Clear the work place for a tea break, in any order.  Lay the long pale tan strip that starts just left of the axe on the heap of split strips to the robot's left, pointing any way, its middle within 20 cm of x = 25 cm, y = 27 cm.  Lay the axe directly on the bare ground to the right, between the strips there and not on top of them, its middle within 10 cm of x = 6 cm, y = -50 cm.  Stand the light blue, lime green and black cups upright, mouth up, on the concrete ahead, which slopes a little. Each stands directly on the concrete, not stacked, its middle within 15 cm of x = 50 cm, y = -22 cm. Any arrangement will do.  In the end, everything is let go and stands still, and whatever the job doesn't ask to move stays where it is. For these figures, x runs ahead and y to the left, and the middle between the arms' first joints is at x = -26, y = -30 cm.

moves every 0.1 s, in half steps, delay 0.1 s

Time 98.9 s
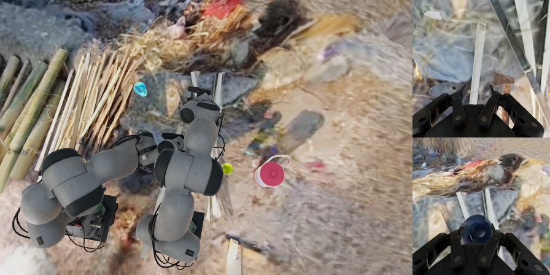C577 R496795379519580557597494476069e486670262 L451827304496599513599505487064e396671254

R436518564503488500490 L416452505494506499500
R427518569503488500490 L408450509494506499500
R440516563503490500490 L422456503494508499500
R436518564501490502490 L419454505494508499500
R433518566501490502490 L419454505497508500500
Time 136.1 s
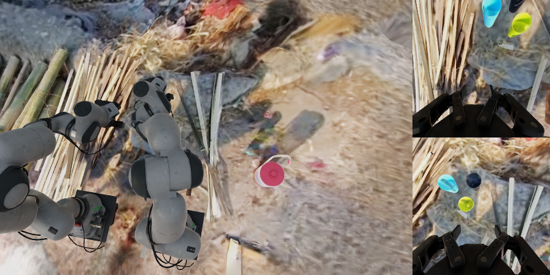C577 R437788372505596526598490520089e471664261 L372794337497599510599505485064e351646252

R497504503
R498504504
R498504504
R498504504
R497504503
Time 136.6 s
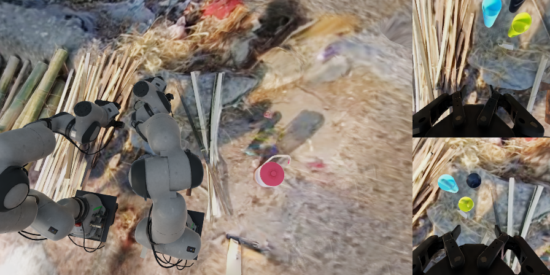C577 R437788372505596526598490520089e471664261 L372794337497599510599505485064e351646252

R497504503
R498504504
R498504504
R498504504
done
